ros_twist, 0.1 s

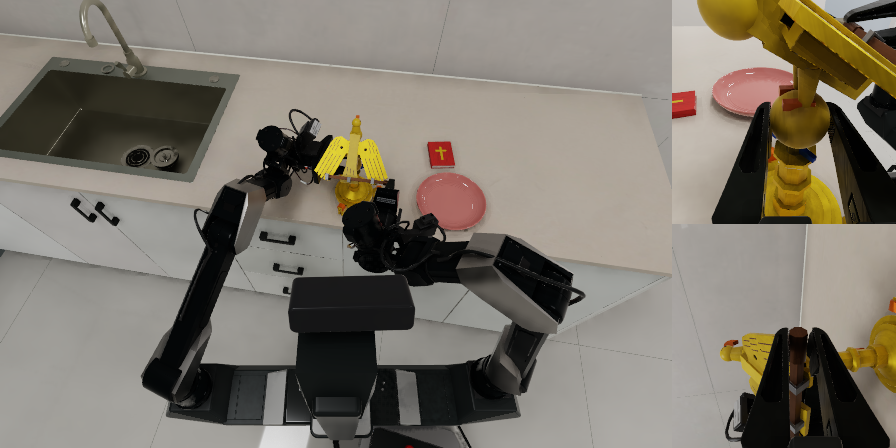R 340 -117 161, 95 -28 -16, -16 1 -99, 11. L 429 -44 129, -32 -94 8, -95 32 0, 36. Camera -115 -7 798, 50 1 -87, -2 -100 -2

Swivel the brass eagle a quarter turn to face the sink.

right_twist: {linear: {x: 0.005, y: 0.026, z: -0.001}, angular: {x: 0.00, y: 0.00, z: 0.00}}
right_gripper: {position: 0.000}
left_twist: {linear: {x: 0.000, y: 0.000, z: 0.000}, angular: {x: 0.00, y: 0.00, z: 0.00}}
left_gripper: {position: 0.000}
